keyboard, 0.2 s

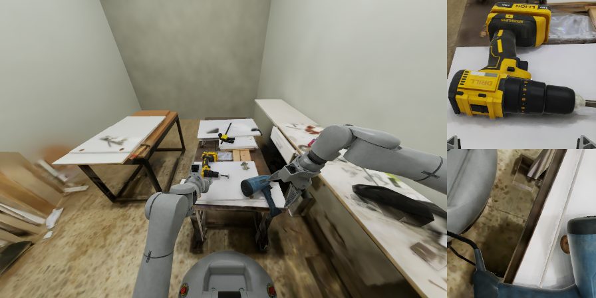R 252 502 352, -24 96 13, -34 -21 92, 119. L -112 552 469, 3 64 76, 100 0 -3, 86. Base. Camera 704, 0 59 81, 100 0 0

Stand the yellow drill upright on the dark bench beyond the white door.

L> z2 B 9 1 0.0
